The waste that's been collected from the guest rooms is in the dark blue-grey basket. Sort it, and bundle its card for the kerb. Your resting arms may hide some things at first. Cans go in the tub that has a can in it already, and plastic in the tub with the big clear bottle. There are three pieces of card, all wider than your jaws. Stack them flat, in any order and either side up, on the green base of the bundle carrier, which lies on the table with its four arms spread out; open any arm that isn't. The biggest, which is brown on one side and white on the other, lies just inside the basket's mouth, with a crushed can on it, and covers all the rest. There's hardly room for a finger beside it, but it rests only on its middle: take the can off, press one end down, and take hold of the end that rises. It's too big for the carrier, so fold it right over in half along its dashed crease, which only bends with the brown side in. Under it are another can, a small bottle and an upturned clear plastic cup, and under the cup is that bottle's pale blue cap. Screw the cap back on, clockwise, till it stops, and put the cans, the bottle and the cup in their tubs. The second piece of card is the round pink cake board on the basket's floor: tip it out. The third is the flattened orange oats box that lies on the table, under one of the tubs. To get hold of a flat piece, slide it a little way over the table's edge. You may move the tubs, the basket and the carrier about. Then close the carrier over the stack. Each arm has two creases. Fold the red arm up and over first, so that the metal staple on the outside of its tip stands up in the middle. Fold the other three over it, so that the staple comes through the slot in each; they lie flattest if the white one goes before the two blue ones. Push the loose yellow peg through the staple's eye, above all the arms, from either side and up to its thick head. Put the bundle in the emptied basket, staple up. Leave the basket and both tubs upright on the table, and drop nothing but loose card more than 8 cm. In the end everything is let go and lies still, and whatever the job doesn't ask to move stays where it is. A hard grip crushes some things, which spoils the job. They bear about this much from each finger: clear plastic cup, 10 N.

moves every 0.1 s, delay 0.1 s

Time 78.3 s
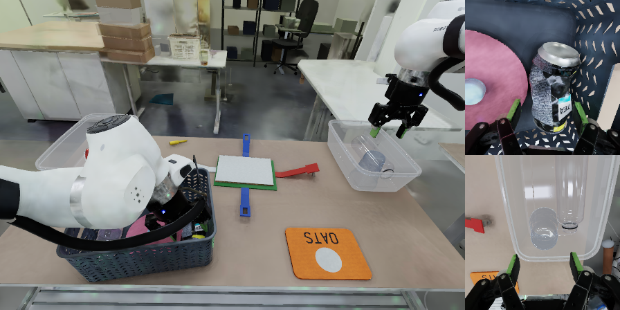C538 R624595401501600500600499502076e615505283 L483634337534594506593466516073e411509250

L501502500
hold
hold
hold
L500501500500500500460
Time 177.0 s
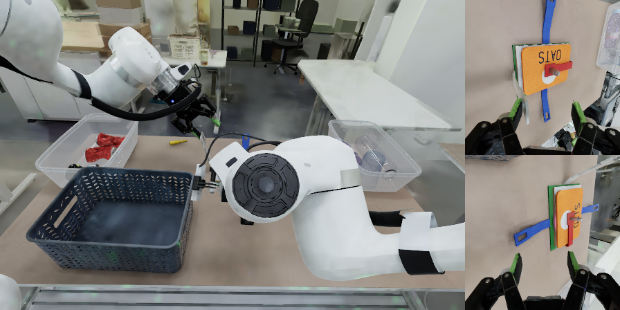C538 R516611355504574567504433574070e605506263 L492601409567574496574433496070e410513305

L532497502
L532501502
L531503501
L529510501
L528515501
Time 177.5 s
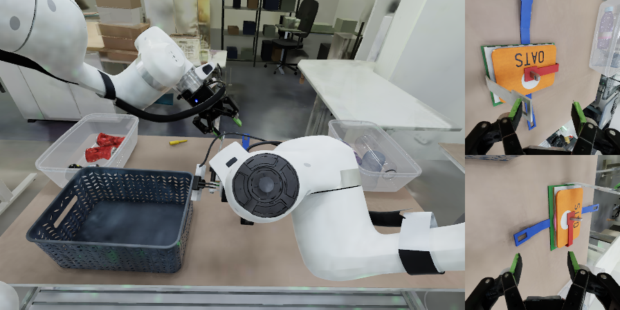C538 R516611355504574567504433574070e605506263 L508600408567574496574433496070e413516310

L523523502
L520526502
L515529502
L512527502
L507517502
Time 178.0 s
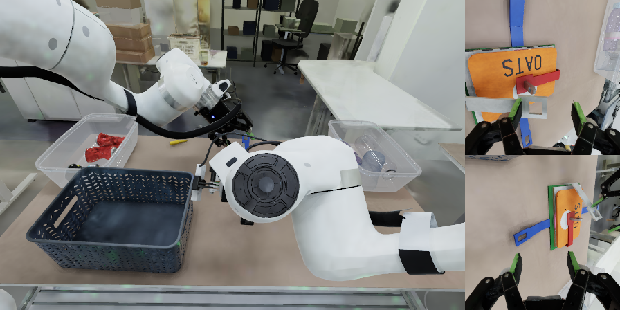C538 R516611355504574567504433574070e605506263 L519613408567574496574433496070e416521317

L505513502
L506513501
L507516501
L505514502
L502506502
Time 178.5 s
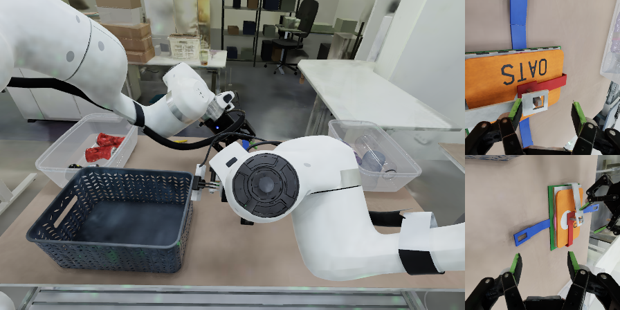C538 R516611355504574567504433574070e605506263 L522621408567574496574433496070e418524321

L502506502
L502508501
L502510501
L502509502
L502508502
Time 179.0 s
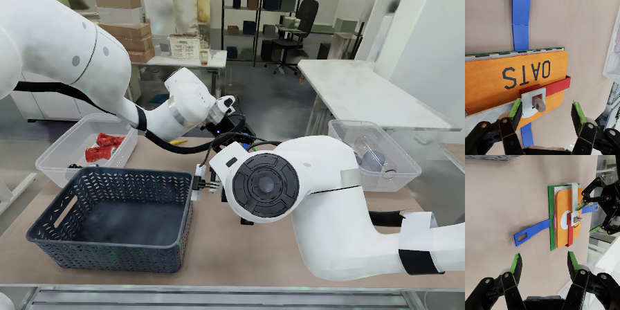C538 R516611355504574567504433574070e605506263 L522624408567574496574433496070e418525323

L501506501
L501503501
hold
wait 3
R500510501 L490490502
R501521501 L480478502
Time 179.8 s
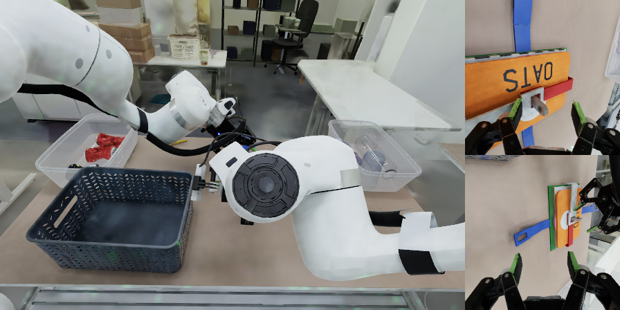C538 R516611355504574567504433574070e604506263 L522625408567574497574433496070e418525323

R500518502 L483481499
R498516503 L485482502499500499500
R498516503 L487483509499499498500
R499520502500499500500 L484481511
R499521507 L490486516500500497500
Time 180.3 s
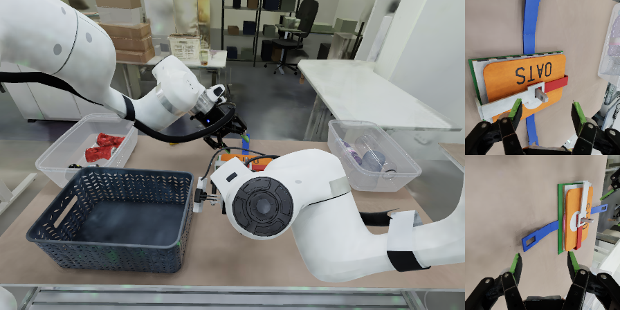C538 R517621355504575566504433575070e600505269 L513615412568574497574432497070e415522320

R499521510 L499494524500499495500
R498525510 L501497534500498493500
R497520511 L500496535500499493500
R497508507 L503495532500499494500
R498502502 L503495531499499494500
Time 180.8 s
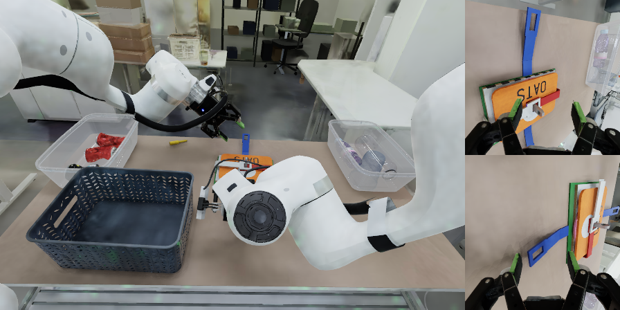C538 R517631359504575566503434575070e595506279 L512612426574567500567426499070e413528327

R498499500 L502496533499499494500
L502496534500499494500
L503495533500499494500
L503496532500499494500
L501498519500500497500
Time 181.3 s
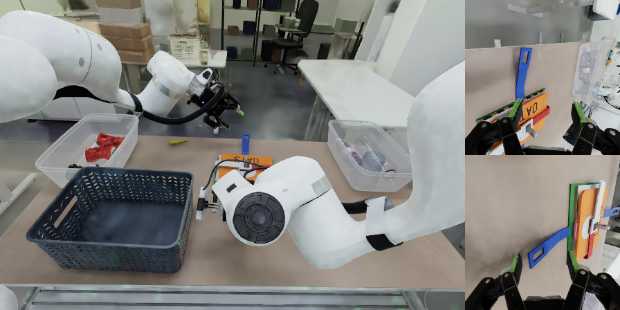C538 R517632359503575566503433575070e595506280 L513610444581558502558419501070e413540338

L501498517500500498500
L502495518499499497500
L501496522499499496500
L500500512
L501498508500500499500
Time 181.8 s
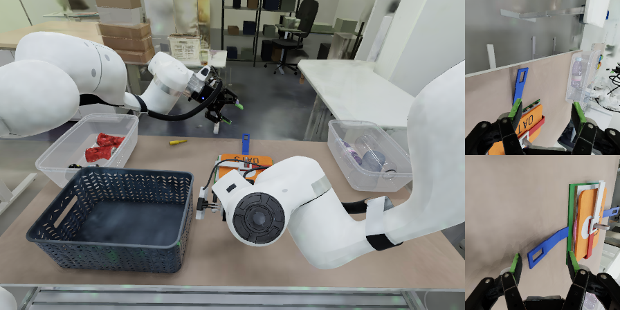C538 R517631360503574567504433574070e595506280 L513609454584554502554416502070e414549344

L502496509500499499500
L500498511500499498500
L500500509
L501498507500500498500
L501497507
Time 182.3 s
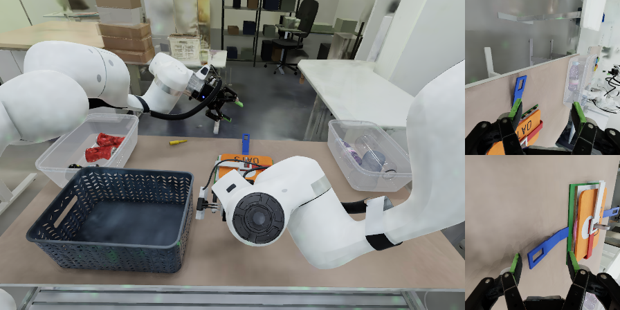C538 R517632360503575567504433574070e595506280 L513609458585552504552414502070e415554346

L500498507
L500498507500500499500
L500498504
hold
hold
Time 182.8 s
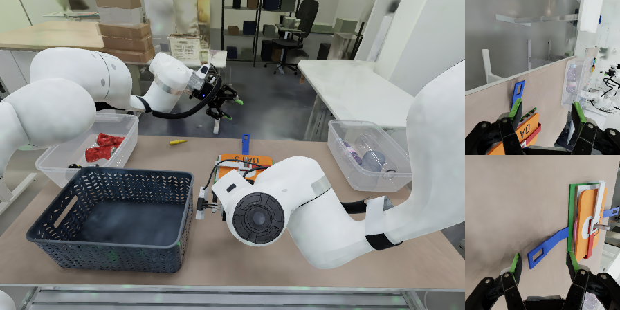C538 R517632360503575567504433574070e595506280 L513608461586550504550414502070e416557347

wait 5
R500502507
R500505513
R500497516
R500487515
R500474511
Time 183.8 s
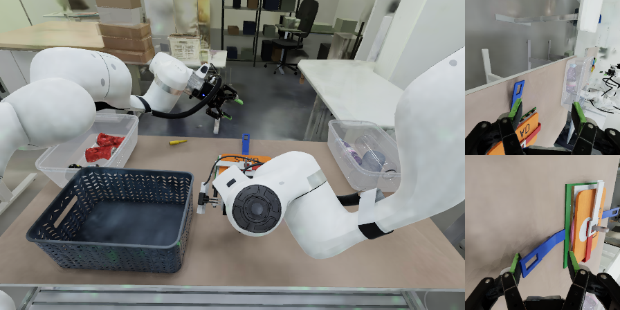C538 R517631365504574567504433574070e594507283 L513608461586550504550414502070e416557347

R502471508
R501471510
R501473512
R501476516
R502476518
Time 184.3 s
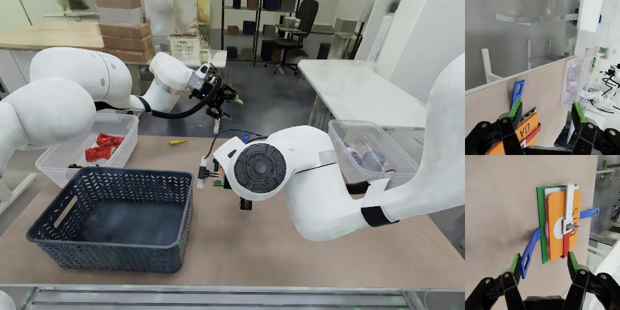C538 R517617372504574567504433574070e598505277 L513608461586550504550414502070e416557347

R502478521
R502481523
R501485525
R500488526
R500492528
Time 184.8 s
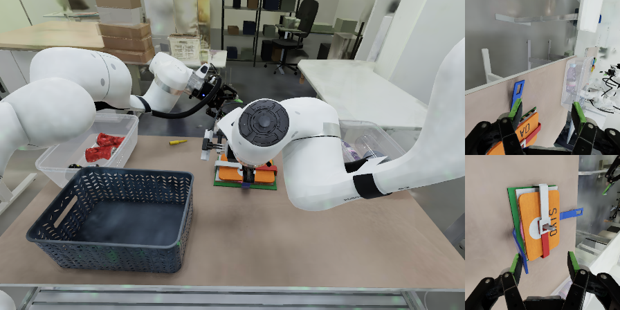C538 R518607384504574567504433574070e599505278 L513608461586550504550414502070e416557347

R501493529
R501497530
R500499530
R499508527
R499514525
